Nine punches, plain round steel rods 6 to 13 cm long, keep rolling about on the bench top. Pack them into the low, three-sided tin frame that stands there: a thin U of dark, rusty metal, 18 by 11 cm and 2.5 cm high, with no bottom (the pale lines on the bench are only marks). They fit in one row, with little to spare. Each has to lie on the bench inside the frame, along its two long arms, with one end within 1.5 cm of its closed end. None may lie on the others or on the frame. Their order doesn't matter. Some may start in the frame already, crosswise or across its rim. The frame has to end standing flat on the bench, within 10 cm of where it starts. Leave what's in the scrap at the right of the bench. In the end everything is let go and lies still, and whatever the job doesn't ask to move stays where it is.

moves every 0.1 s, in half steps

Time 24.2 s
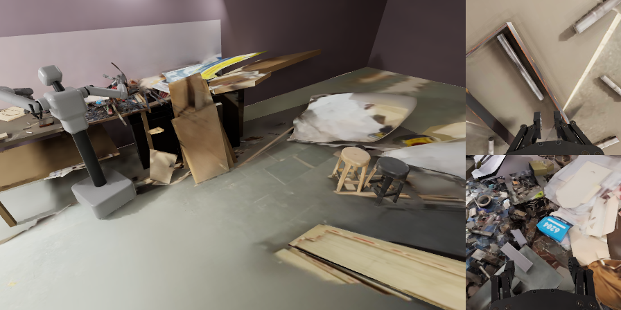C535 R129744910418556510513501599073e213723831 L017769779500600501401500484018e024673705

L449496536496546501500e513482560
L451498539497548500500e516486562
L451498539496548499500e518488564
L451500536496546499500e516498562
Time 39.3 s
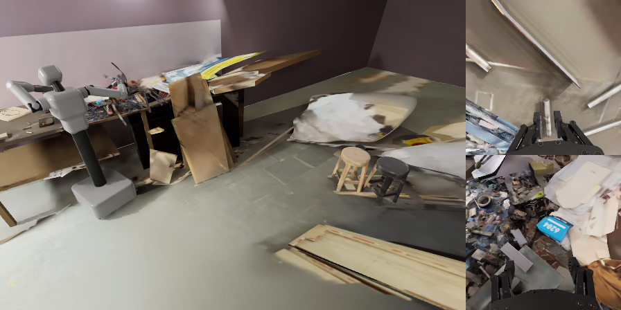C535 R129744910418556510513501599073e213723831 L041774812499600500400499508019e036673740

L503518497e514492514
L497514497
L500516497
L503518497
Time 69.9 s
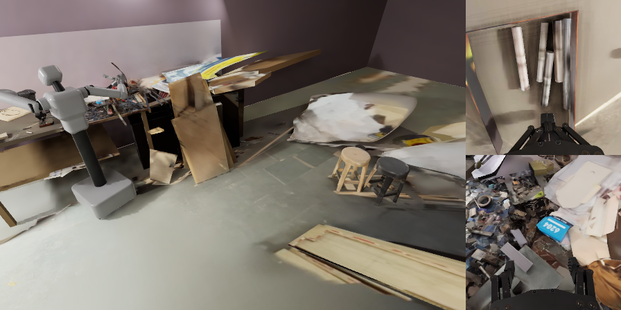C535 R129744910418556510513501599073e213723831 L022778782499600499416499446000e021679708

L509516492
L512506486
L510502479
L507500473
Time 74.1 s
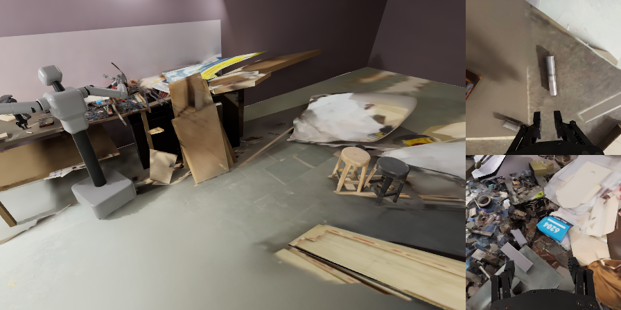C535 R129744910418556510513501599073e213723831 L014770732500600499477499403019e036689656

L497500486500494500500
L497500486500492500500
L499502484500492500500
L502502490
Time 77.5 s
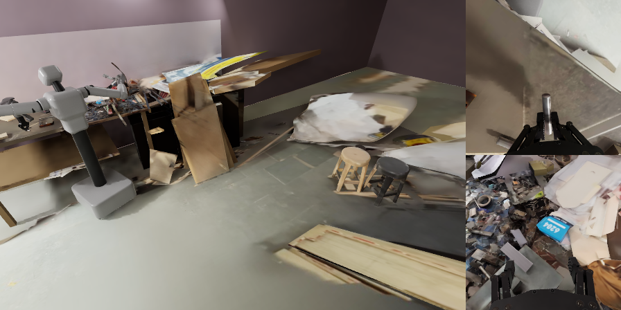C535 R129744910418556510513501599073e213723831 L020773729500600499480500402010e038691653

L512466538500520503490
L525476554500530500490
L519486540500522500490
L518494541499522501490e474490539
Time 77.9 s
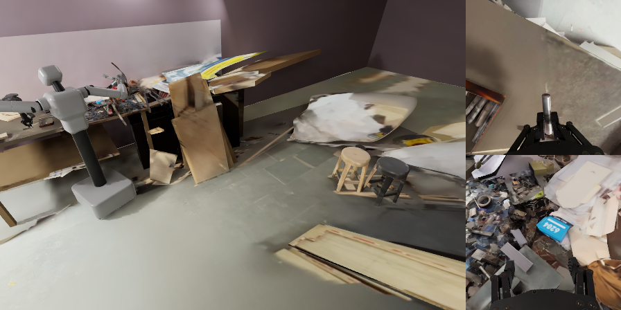C535 R129744910418556510513501599073e213723831 L024769738500600500464500407010e034682661

L526498556499528501490e467486555
L521502541500522500490
L518500541500522500490
L525498557500528500490
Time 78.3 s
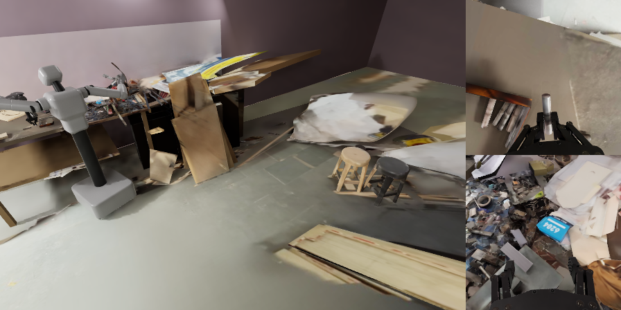C535 R129744910418556510513501599073e213723831 L028769746500600500450500413010e030679669

L518498541499520501490
L519502540499522501490
L526504556500528500490
L519502543500520500490
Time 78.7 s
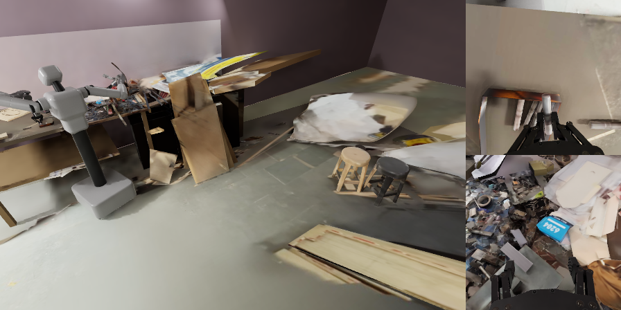C535 R129744910418556510513501599073e213723831 L034769757500600499434499425010e026674683

L515504538500520500490
L519504546500524500490
L521504544500522500490e498480558
L511502526500512500490e502482537
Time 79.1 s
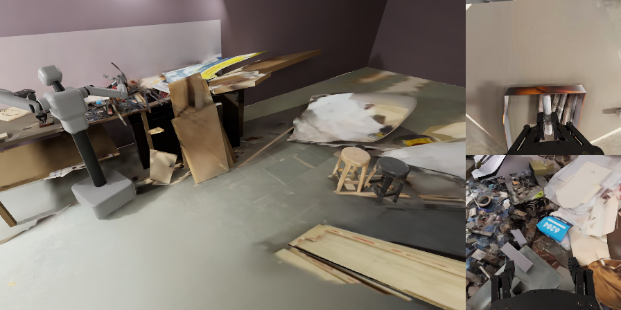C535 R129744910418556510513501599073e213723831 L038770765501600500424500434010e025672691

L504500518499508501490
L505500523499510501490
L508500523500510500490
L508500520500510500490
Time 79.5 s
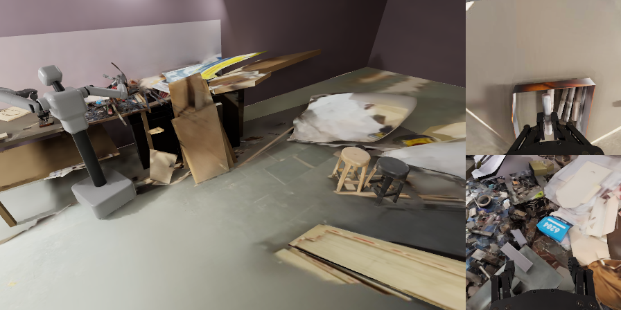C535 R129744910418556510513501599073e213723831 L040771769500600499420499440010e025671697

L505500517501508501490
L507498516501506501490
L507498516500506500490
L505500517500508500490
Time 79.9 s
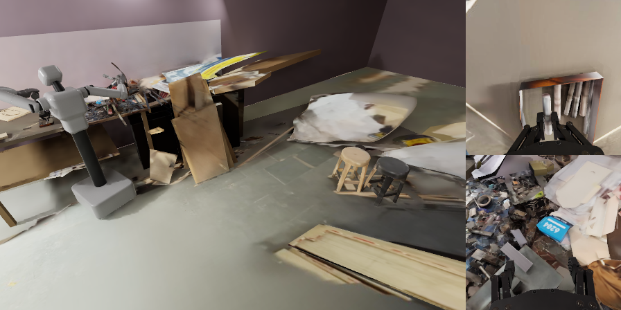C535 R129744910418556510513501599073e213723831 L041771772500600499417499444010e025671700

L503500511
L501498507
L500498503e506490506
hold
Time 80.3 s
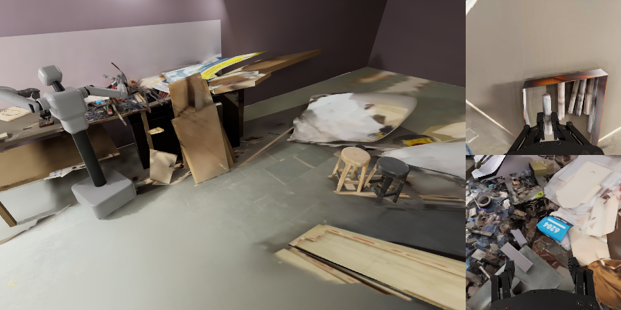C535 R129744910418556510513501599073e213723831 L042771773500600499416500445010e025670702

hold
hold
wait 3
L499516501
L500530500
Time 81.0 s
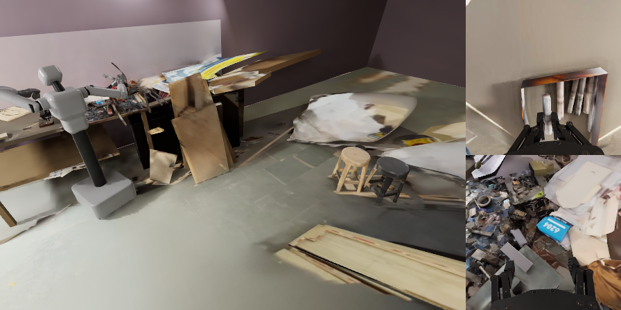C535 R129744910418556510513501599073e213723831 L041773773499600500416499446010e025670702

L503524497
L504520496
L504522496
L506522494
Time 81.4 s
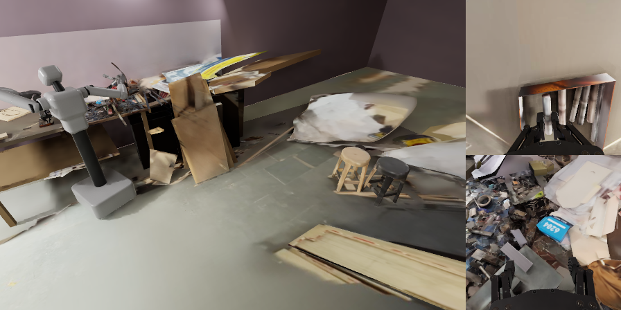C535 R129744910418556510513501599073e213723831 L041777773499600500416499445010e024673703

L506514494
L503510494e493516496
L500510494e493518493
L497506491
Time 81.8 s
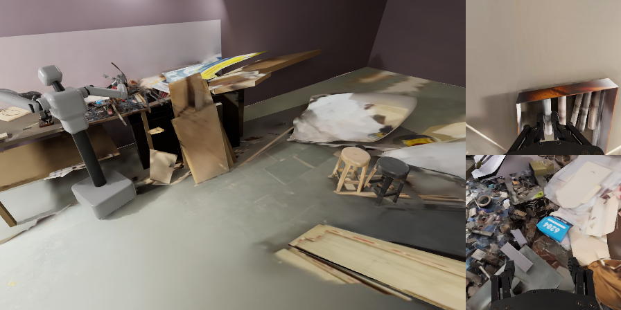C535 R129744910418556510513501599073e213723831 L041779772499600499416499445010e023675703

L493502490
L492502489
L496502493
hold
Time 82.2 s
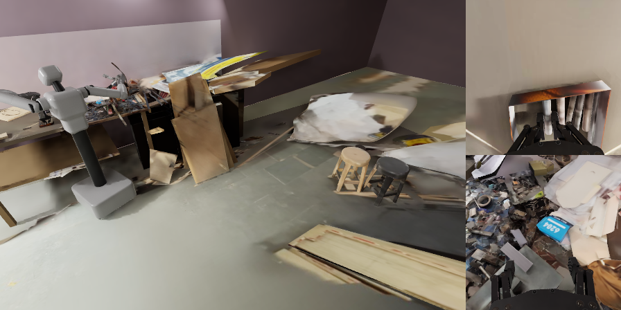C535 R129744910418556510513501599073e213723831 L040779771499600499416499445010e023676701

hold
hold
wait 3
L500500500500500500514
L500500500500500500511
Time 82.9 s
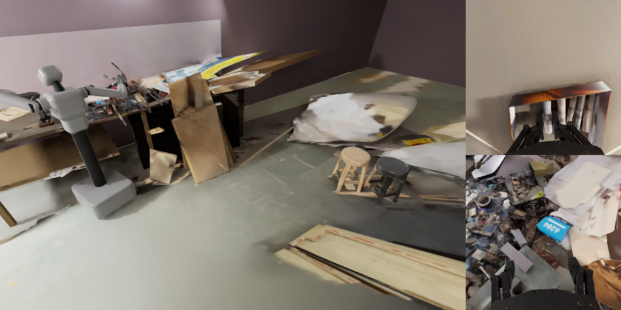C535 R129744910418556510513501599073e213723831 L040779770499600499416499445015e023676701

L500500500500500500508
hold
hold
hold
L500472500
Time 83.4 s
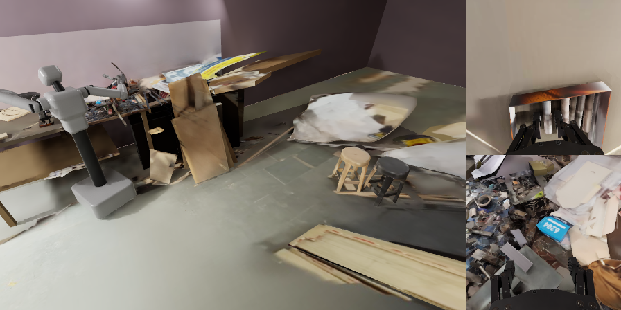C535 R129744910418556510513501599073e213723831 L040778770500600499416499445020e023675700

L500446500
L490448501501494501500
L486460497501488501500
L478476488501476501500
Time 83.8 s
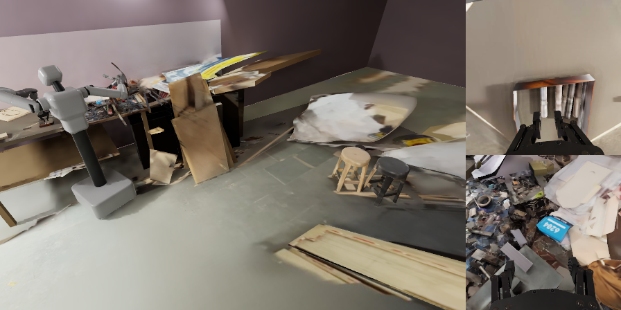C535 R129744910418556510513501599073e213723831 L039770769500600499418500442020e025671697

L471488484501464501500
L471496481500462500500
L472498483500464500500
L469498483500464500500
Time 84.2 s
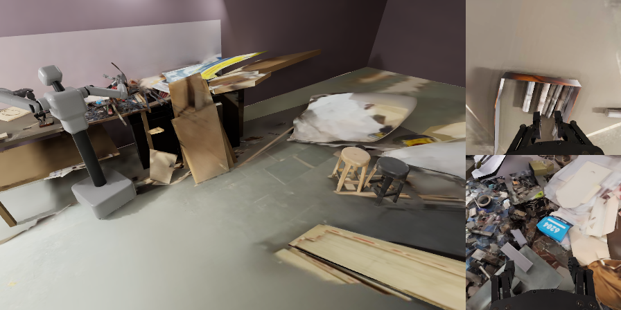C535 R129744910418556510513501599073e213723831 L034768766501600499436500423020e026670692

L469498483501462501500
L469500483500462503500
L472500480499464501500
L471500481500464500500
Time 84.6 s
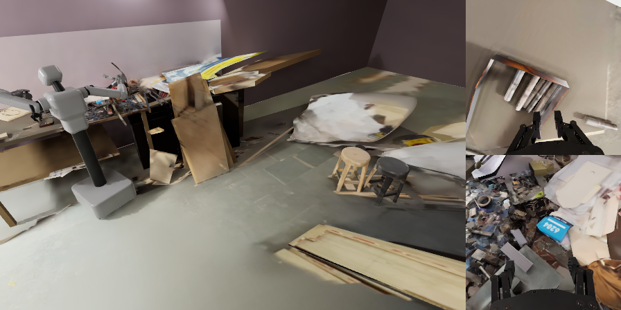C535 R129744910418556510513501599073e213723831 L028768762500600499462500407020e026671687

L469500483500462500500
L471500481500462500500
L471498481501462501500
L468500481500462500500
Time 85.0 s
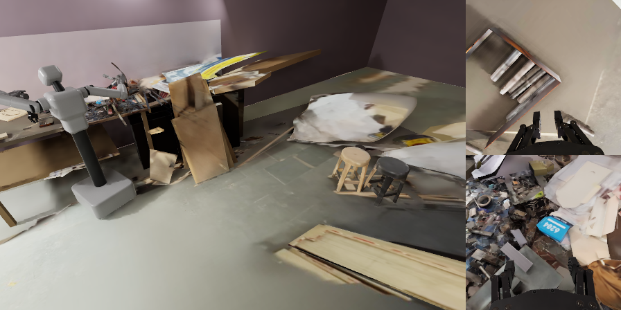C535 R129744910418556510513501599073e213723831 L022768758500600500489500401020e027672683

L468500481500464500500
L468502481499462501500
L472502480500462500500
L471504481500464500500e497524477
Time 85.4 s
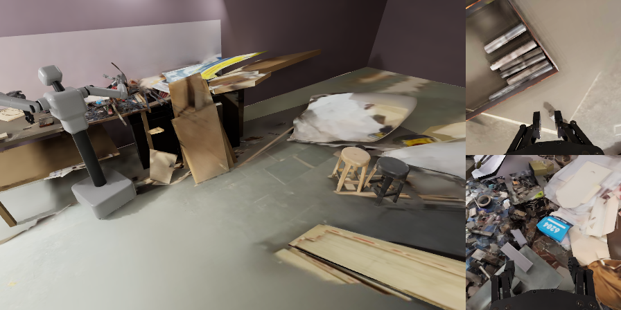C535 R129744910418556510513501599073e213723831 L016769754500600500516500401020e027674679

L471504481500462500500e496526479
L473506484500462500500
L473504481500462500500
L483502488500478500500
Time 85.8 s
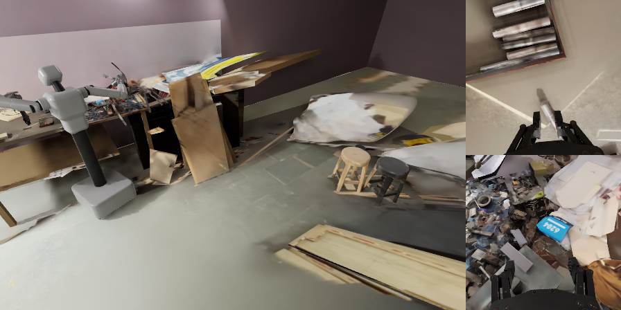C535 R129744910418556510513501599073e213723831 L011770750500600500540500408020e027677676

L485502490500482500500
L480502488500476500500
L480502488500476500500
L489502494500486500500
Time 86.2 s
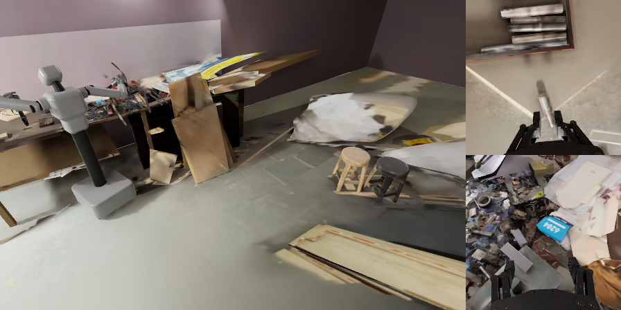C535 R129744910418556510513501599073e213723831 L008770749500600500552500415020e027678675

L490502493500488500500e499514493
L489502491500486500500e497514491
L487502493500484500500
L487500493500482500500
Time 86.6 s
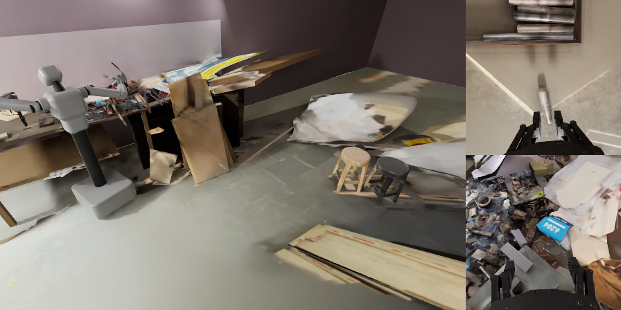C535 R129744910418556510513501599073e213723831 L006770747499600500561500420020e027680674

L489500494500486500500
L492500497500492500500
hold
hold
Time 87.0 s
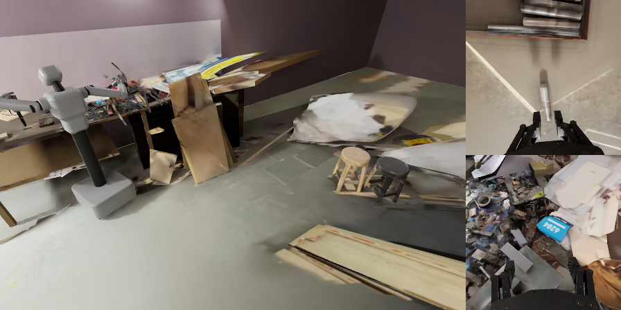C535 R129744910418556510513501599073e213723831 L005770746499600500564500423020e027680674

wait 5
L501514501500496500500
L501524501500492500500
L504526499500492500500
L501520499
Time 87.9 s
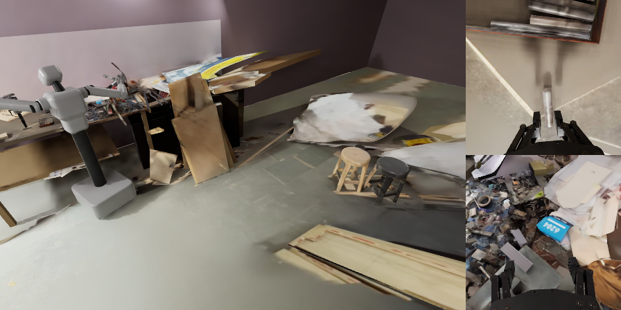C535 R129744910418556510513501599073e213723831 L004774747499600500568501427020e026681674

L504518499
L504516499
L503516497
L503516497
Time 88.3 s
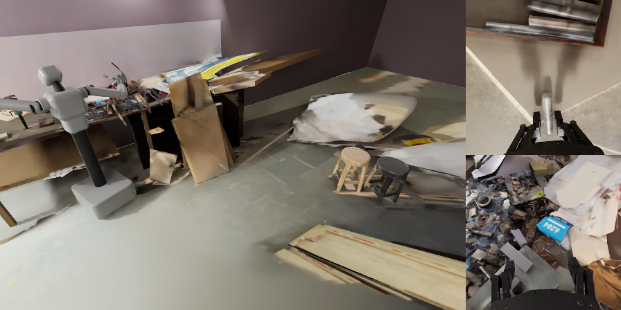C535 R129744910418556510513501599073e213723831 L005777747499600500569501427020e026682675

L501516499e494516500
L501510499e494514500
L503504500
hold
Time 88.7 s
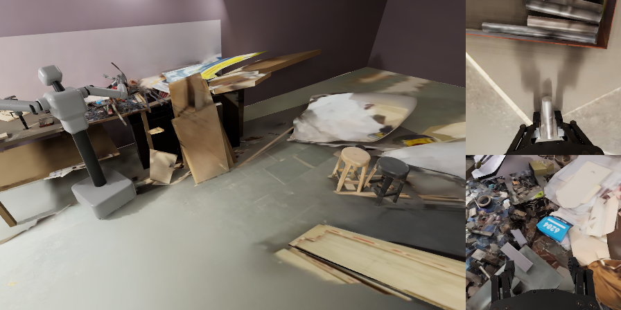C535 R129744910418556510513501599073e213723831 L005779747499600500568501427020e025684675

hold
L501502499499500499480
L501502499499500499480
L501500499500500500489
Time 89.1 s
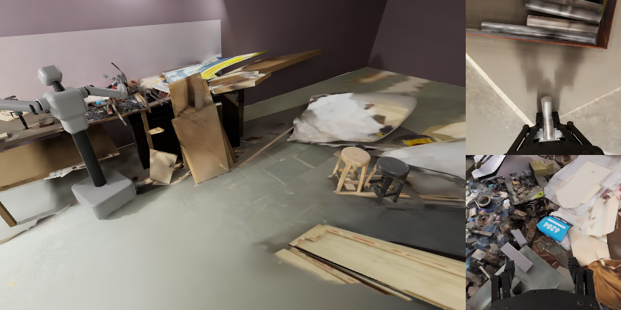C535 R129744910418556510513501599073e213723831 L005779746499600500569500427012e025684675

L501500499500500500488
L501500499500500500488
L500486500
L500470500
L504458504500506500490
L510452510501512501490
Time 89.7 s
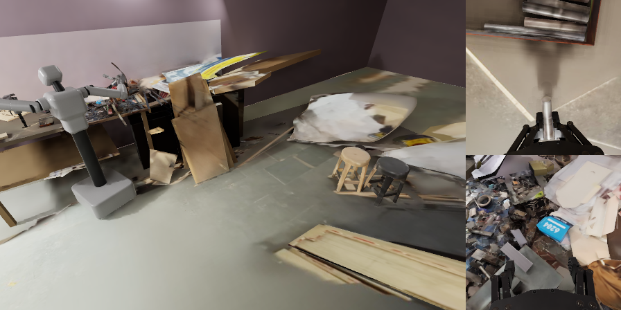C535 R129744910418556510513501599073e213723831 L006773746500600499567499425012e026682674

L518464519501524501490
L525476523501536501490
L531488523500540500490
L531494523500538500490
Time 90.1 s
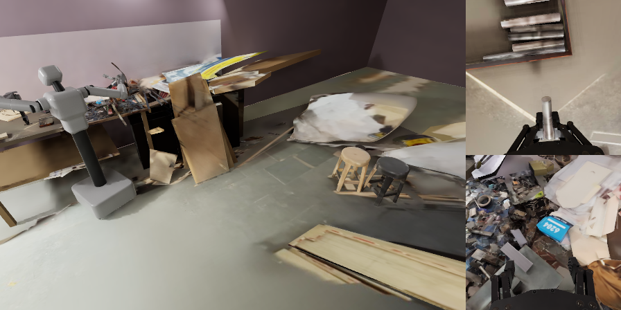C535 R129744910418556510513501599073e213723831 L011769750500600500546500411012e026680676

L531498523500538500490
L532500522500538500490
L532500522500538500490
L534500523501540499490e500478523
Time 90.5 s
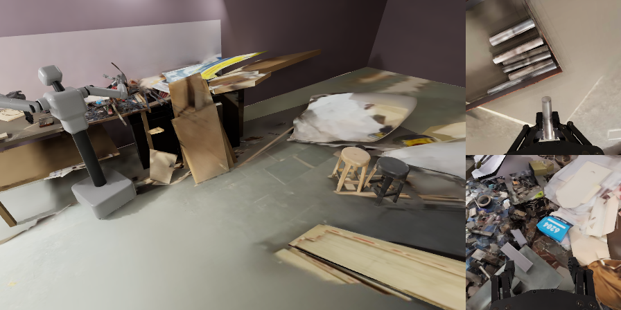C535 R129744910418556510513501599073e213723831 L017769754500600499523500403012e026679678

L532498524501540499490e501476524
L529498522499538501490
L529498522499538501490
L532498522500538500490
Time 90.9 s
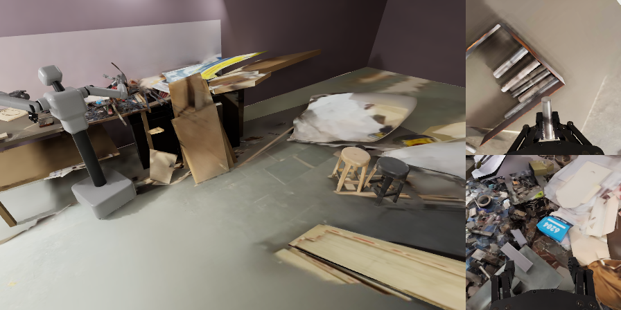C535 R129744910418556510513501599073e213723831 L024769759500600499491499400012e025675684

L534500523501538499490
L534502523500538500490
L532504522500538500490e501482533
L534504523500538500490e504480533
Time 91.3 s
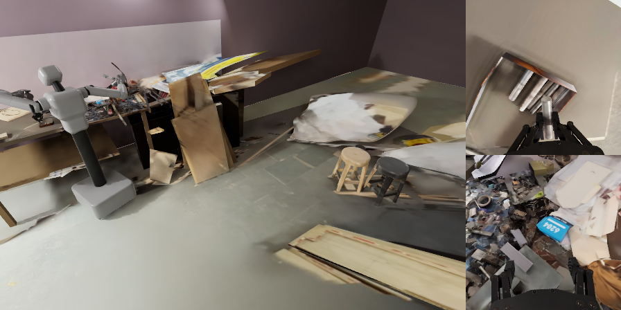C535 R129744910418556510513501599073e213723831 L030769764500600500464500407012e025673689

L531502520499538501490
L532502522500540500490
L534504523501538499490
L532504522499538499490
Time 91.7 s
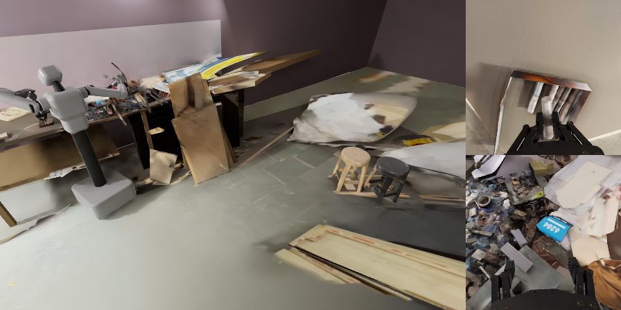C535 R129744910418556510513501599073e213723831 L036770768500600500442500418012e025671694

L521502513499522499490e504488524
L517502514500518500490
L515500513501524501490
L517500514500524500490
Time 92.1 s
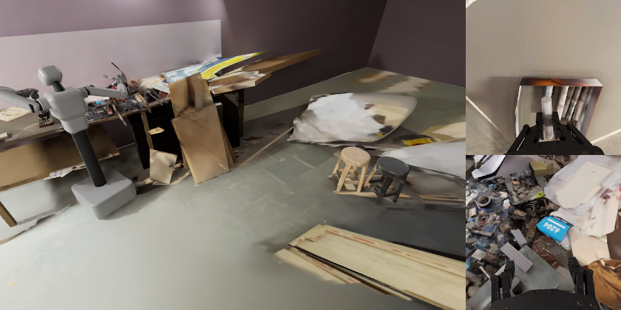C535 R129744910418556510513501599073e213723831 L040771771500600499427499432012e025670700

L513502507500512500490
L510500510500510500490
L513500510500514500490
L513500510501514499490
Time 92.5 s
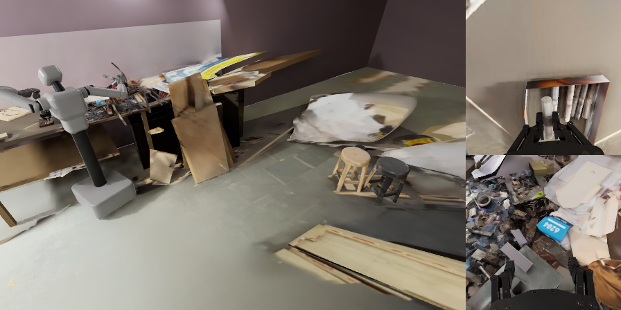C535 R129744910418556510513501599073e213723831 L043771772500600499421499439012e025669702

L513500510501514499490
L513500510500514500490e504490516
L508498509500510500490e505490514
L500498503
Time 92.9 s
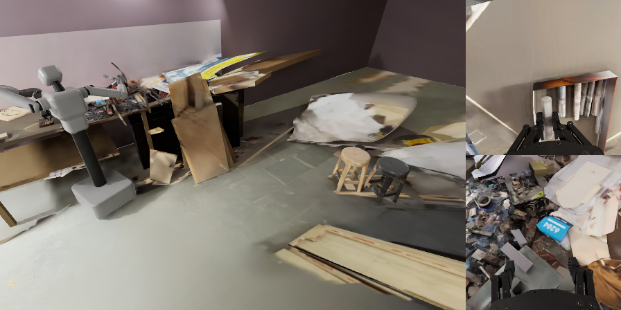C535 R129744910418556510513501599073e213723831 L045771774500600499416499446012e026669704

hold
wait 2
L499514501
L499530501
L501524499
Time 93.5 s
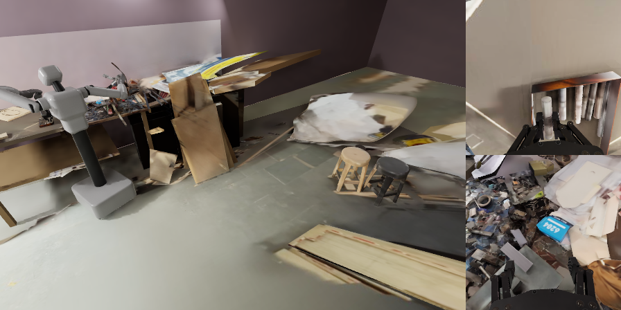C535 R129744910418556510513501599073e213723831 L045774774499600500416499446012e025670705

L503520494
L501522496
L506520494
L503514494
